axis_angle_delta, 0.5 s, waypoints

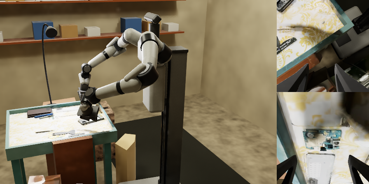R 426 -391 47, 17 2 -98, -10 99 0, 77. L 404 116 140, -27 -49 -83, -87 49 0, 40. Base. Camera 511 1542 812, -23 -91 -34, -97 25 0

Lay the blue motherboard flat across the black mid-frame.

right position: -1.1 0.0 -3.3; rotation: -0.01 -0.14 0.99 0.5; gripper: 7.7
left position: 0.0 0.0 0.0; rotation: 0.34 -0.23 0.91 0.1; gripper: 4.0
base: 0.0 0.0 0.0
